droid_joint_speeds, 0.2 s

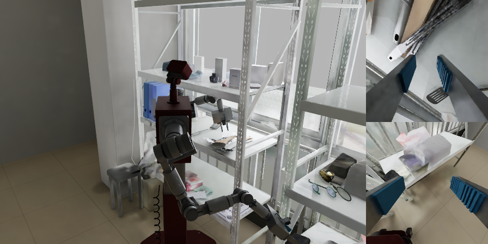R joints 113 -87 73 76 -7 -53 -159, 516 -390 -106, 74 -3 -67, -3 -100 2, 74. L joints 26 37 -41 -105 -61 108 53, 363 526 63, 24 17 -96, -97 4 -23, 34. Torso joints 206. Base. Head 50 46. Camera -23 -1387 825, 4 94 -34, 100 -4 0

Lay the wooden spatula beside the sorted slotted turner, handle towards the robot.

[0.00, 0.00, 0.00, 0.00, 0.00, 0.00, 0.00, 0.00, -0.28, 0.42, 0.52, -0.39, 0.20, 0.40, 0.45, 0.54, 0.000, 0.000, 0.000, 0.00, 0.00, 0.00]
